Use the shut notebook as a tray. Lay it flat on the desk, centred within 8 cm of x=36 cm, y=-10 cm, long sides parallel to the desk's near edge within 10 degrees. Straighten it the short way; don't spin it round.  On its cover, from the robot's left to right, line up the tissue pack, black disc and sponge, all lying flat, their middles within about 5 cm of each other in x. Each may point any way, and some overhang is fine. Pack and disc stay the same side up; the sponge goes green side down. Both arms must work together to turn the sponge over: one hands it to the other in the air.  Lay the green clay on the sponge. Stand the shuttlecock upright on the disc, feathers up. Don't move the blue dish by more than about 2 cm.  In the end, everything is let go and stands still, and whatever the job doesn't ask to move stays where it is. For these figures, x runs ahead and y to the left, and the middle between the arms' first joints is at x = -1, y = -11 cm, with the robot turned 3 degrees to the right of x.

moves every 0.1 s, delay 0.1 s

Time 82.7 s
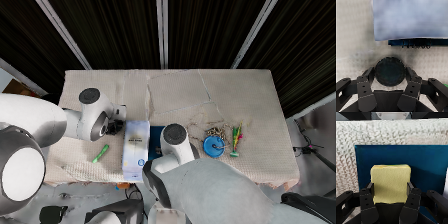C568 R506711286499600500400499502052e535558224 L437716320500600500497500400055e428563252

R524497511 L499470497
R521498508 L498472496
R515499503 L497475494
R510500500e499500497 L497479492
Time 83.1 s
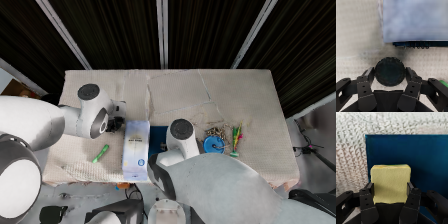C568 R511711290499600501400499502052e536558225 L437711322499600501499501400055e429561249

R506501498e496500497 L497481491
R503501496 L497483490
R501502495 L497483490
R501502495 L497483489
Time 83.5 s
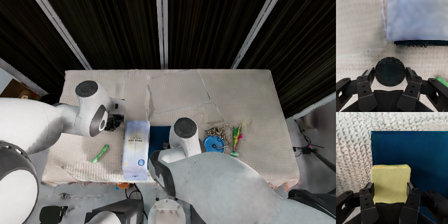C568 R513711291499600501400499502052e535558225 L437707322499600501499501400055e430559246

R501501495 L497485489
R501501495 L498488489
R501500495 L498491489
R501500495499500500528 L498492489
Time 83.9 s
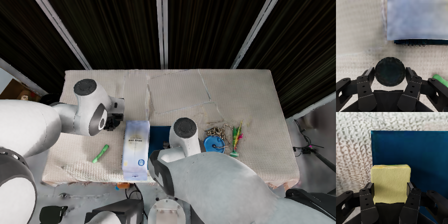C568 R513711291499600501400499502052e535558225 L437705322499600501499501400055e431558244

R501500495499500500528 L498493490
R501500495499500500528 L498493490
R500500495499500500521 L497494491
R499499496499500500512 L498495494
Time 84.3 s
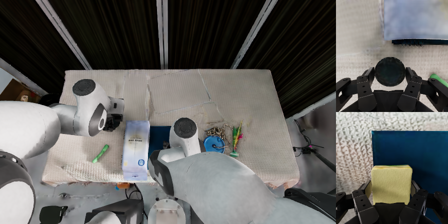C568 R514712291500600501400500502077e534559225 L437704321500600500498500400055e431557242

R499499496 L499497497
R499498497
R500498497
R500498498 L501502501
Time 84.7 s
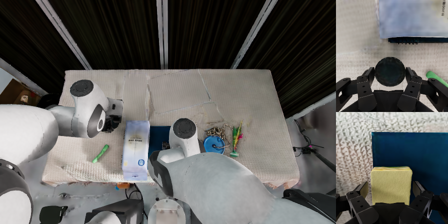C568 R514712290500600500400500502080e534559225 L436703319500600500497500400055e431556240

R500498498 L500502501
R499498499 L500502501
R499498499 L500502501
R499498499 L500502501
R499498499 L500502501
L500502501
L500502501
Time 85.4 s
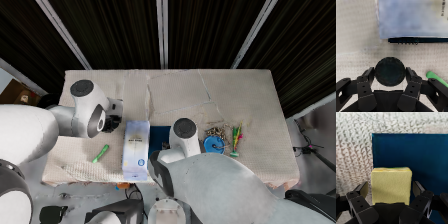C568 R514711290500600500400500502080e534558225 L436703319500600500497500400055e431556240

L500502501
L500502501
L500501502
L500501502
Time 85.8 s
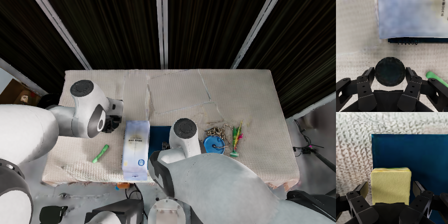C568 R513711290499600500400499502080e535558225 L436703319500600500497500400055e431556240

L500500502
L500500502
L500500503
L500500503
L500500502
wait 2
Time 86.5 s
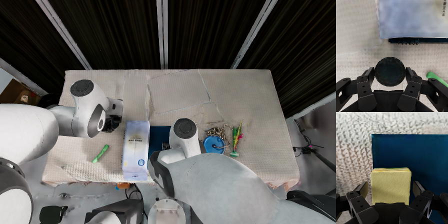C568 R513711290499600500400499502080e535558225 L436703320500600500497500400055e431556240

hold
R505480501498501500500 L508480497
R510461502496501501500 L516460493
R522459504492502502500 L528457486
R530464504488504505500 L536459479
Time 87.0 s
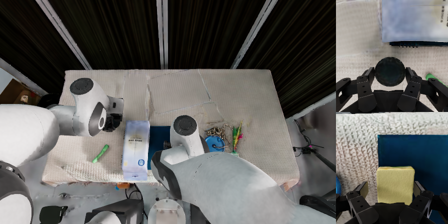C568 R517706290502600496400502502080e540556223 L440698320502600500499500400055e433555237

R534474505486504505500 L538468474
R538484507486503504500 L540481468
R539489510485502503500 L540490465
R538492511485502503500 L539495466
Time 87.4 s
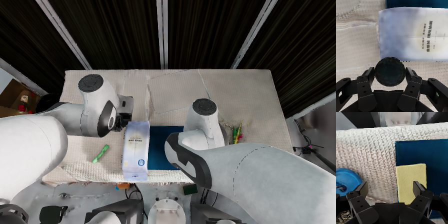C568 R529699290498598481400499508080e549554222 L453691316502600500496500400055e439552229

R538495512485502504460 L540496466499498502490
R539498514485502503460 L540496468500498502490
R539501515485502503464 L539496469500498503490
R539504516485502502473 L539496469501498503490
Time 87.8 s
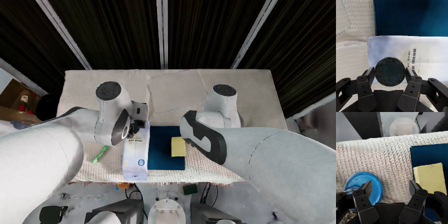C568 R541696290494594467401498512062e550554225 L465692309503600499495499400055e442552225

R539505517485502502482 L539496470501498503490
R539506518485502502492 L537496470501497503490
R539507518484502503500 L537496471501497503490
R540507519484502503500 L537496471501497502490
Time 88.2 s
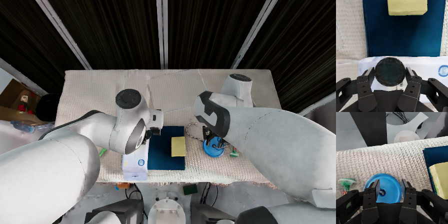C568 R553695291491588453401498516040e546559234 L478692303502600498495499400055e445551223

R539508519484502503500 L536497471501498502490
R540511519485502504500 L530508475502498502490
R540514519485502504500 L522519479502498503490
R537516519486502504500 L516527483502498503490
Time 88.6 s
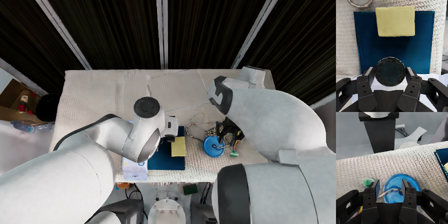C568 R567694293487579440402500521040e544566245 L490692296502600499496499400055e447552222

R525516518490501504500 L510526487
R518519517493500504500 L506528491
R513520516495499504500 L502527495
R510520515496499504500 L500526497
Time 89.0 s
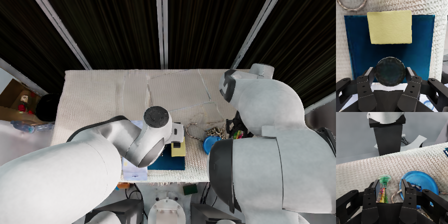C568 R579697294485571431403502523040e544575257 L494700293500600500496500400055e446553229

R509519514497499504500 L499524498
R507517513498500505500 L500520498
R506516512498500505500 L501516498
R504515511499500505500 L503513498
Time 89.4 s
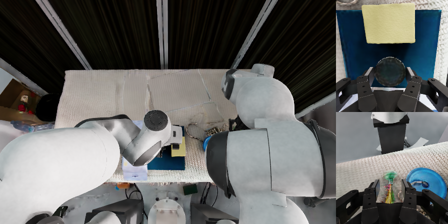C568 R582699295485569429403503523040e545580261 L493705293500600499497499400055e445555236

R503514511499500505500 L503512498
R503514511499500505500 L504512498
R502514511499500504500 L503511498
R500513511500500504500 L503508498
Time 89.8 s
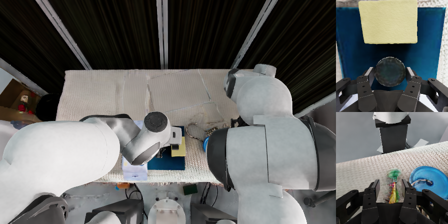C568 R585701296484567427403503524040e546583263 L492709293500600499497499400055e445557240

R497512510500499504500 L503505498
R495511510501499505500 L503503499
R494510509501499505500e504508507 L503501499
R495509509501499505500 L503501499
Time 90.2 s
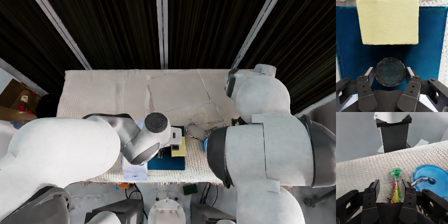C568 R586701296484566427403504524040e547584264 L493710293500600499497499400055e445558242

R495509508501500505500 L502500499
R497508507501500504500
R498506505
R499503503
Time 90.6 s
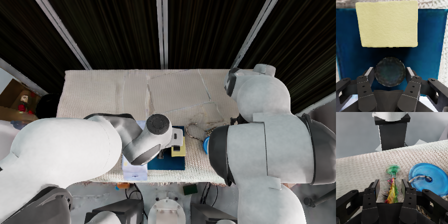C568 R585703298482567428403500524040e548585265 L494710292500600500497500400055e445558242

hold
hold
hold
hold
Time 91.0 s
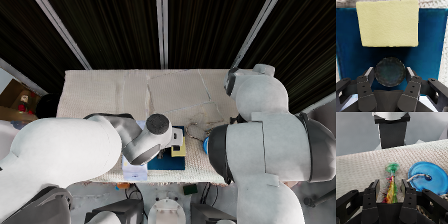C568 R585704299482566427403499523040e548586266 L493710292500600500498500400055e445558242

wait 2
L500504500
L500508500
L500511499
L501514499
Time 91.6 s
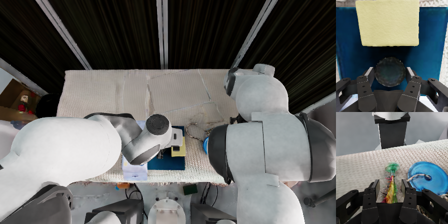C568 R585704299482566427403499523040e548586266 L493711293499600501497500400055e445558243

L501511499
L502507500
L502503501499499499517
L502501502500499499517
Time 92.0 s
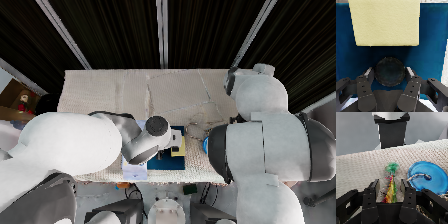C568 R585704299482566427403499523040e548586266 L493714292500600500497500400055e445559246

L502501502500499500517
L502501502500499500512
hold
hold
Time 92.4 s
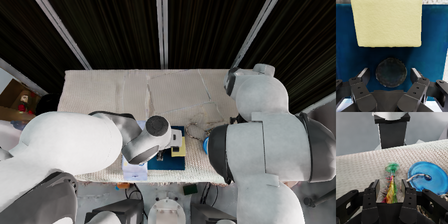C568 R585704299482566427403499523040e548586266 L493714292500600500498500400072e445560246

hold
hold
hold
hold
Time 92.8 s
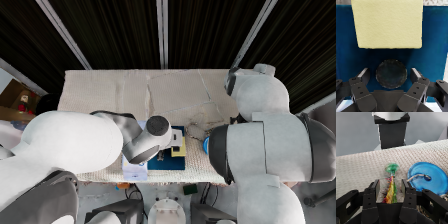C568 R584704298482566428403499524040e548586266 L494714292500600500498500400072e446560246

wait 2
L499484500
L499469500
L498455500
L493459500
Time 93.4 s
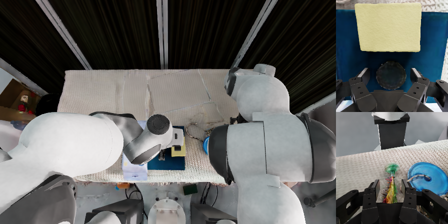C568 R584704298481566428403499524040e548586266 L496710293502600498500498400072e446558242

L478459498501498502500
L466461494501493503500
L459464492500491502500
L449471490501488503500
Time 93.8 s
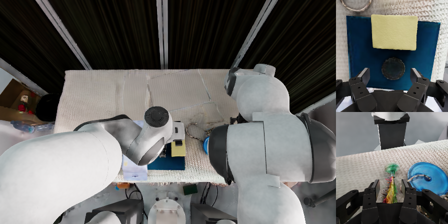C568 R584704298481566427403499524040e548586266 L495700294503600498505498400072e446554231

L443477489502485503500
L446485489502486503500
L444490489501485503474
L443494489500484502474
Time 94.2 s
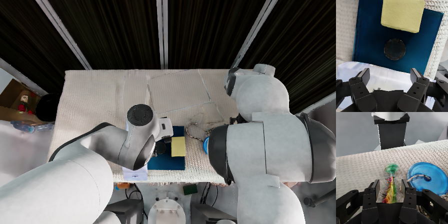C568 R584704298482566427403499524040e548586266 L481694293501600500523499403069e448551216

L447496489500485501477
R499506495500500499490 L446497489500484501486
R497511489500500499490 L445497489500483501494
R496513487501500499493 L449497489500484501500
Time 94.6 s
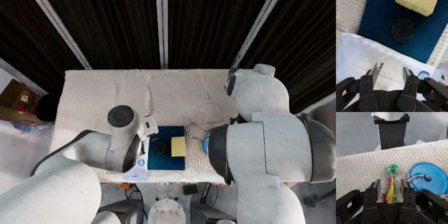C568 R584704297482566427403499524030e547586266 L468693292501600500540499408046e447550211

R495515485 L448497489500483501500
R494516485 L447497488500482501500
R493514487 L451497488500483501500
R493512489 L450498488500481501500
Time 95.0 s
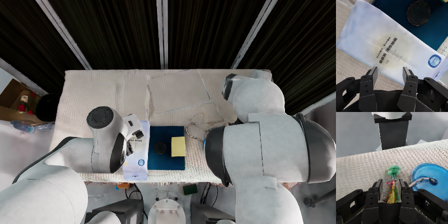C568 R584708293484566427403501523030e546586265 L454693291501600500554499416046e447550208

R493511491 L449498487500480501500
R494509494 L453499487500481501500
R494509495 L453506487500482501500
R494509495 L454513488500483501500
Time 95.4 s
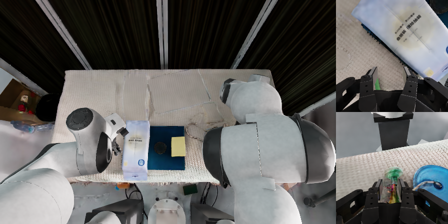C568 R583710290484566427403502523030e545586265 L443693290501600499567499426046e447550208

R494509495 L455518489501484501500
R494508496 L465517491501488501500
R494506499 L472521491500492500500
R494504501 L478522493500494500500
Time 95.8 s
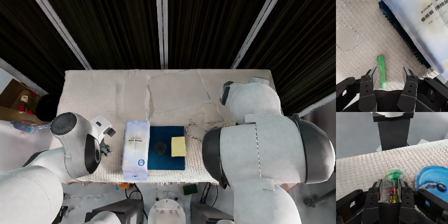C568 R583712288484566427403502523030e544585265 L432697289500600500577500436046e445550211

R494504502 L481522494500495500500
R495503502 L483521494500496500500
R495504502 L485519494499496500500
R496503502 L487516495500497500500
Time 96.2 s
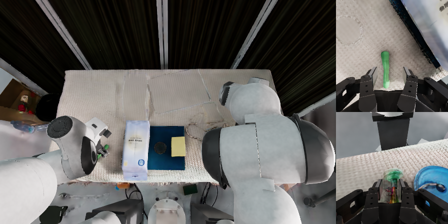C568 R582712288483567427403502524030e544585265 L427702288500600500580500439046e441550218

R497502501 L489513496
L490512497500498500500
L490511497
L490511497500497500500
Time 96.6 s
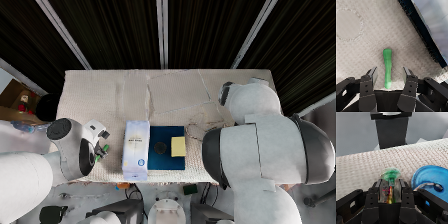C568 R581713288483567428403500524030e544585265 L424705287500600500581500441046e438551223

L492508498
L494506498
L496504499
L496502499
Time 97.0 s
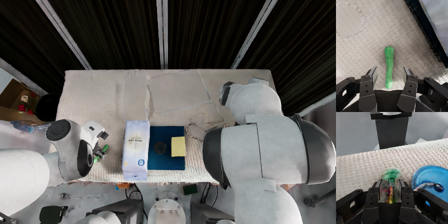C568 R581713288482567428403500524030e545585265 L423707287500600499582499442046e436551225

L496502499
L496502499
L497502499
L499501498
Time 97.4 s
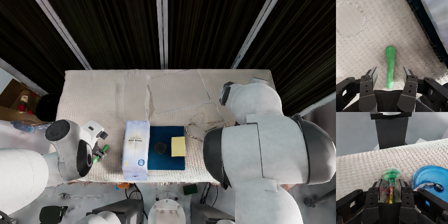C568 R581713288482567428403500524030e545585265 L423707287500600500582500443046e435551225

hold
hold
hold
hold
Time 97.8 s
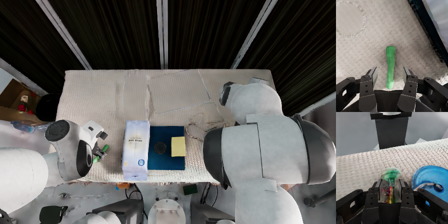C568 R581713288482567428403500524030e545585265 L422707287500600500582499443046e435552226

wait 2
L498507497500503500500
L497513495500506500500
L498517496500505500500
L499519497
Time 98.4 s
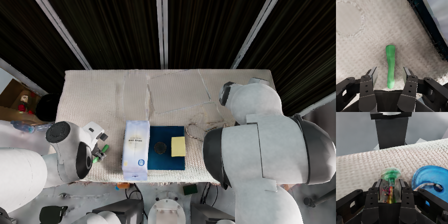C568 R581713288482567428403500524030e545585265 L422709286499600500580501440046e433552227

L501520499
L501519501
L501514502
L502509505
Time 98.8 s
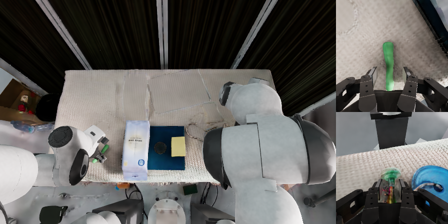C568 R581713288482567428403500524030e545585265 L421714285500600501579501439046e427554232

L502505506
L501502506
R501500500500500499470 L500501506500500501460
R501500500500500499470 L500501505500500501460
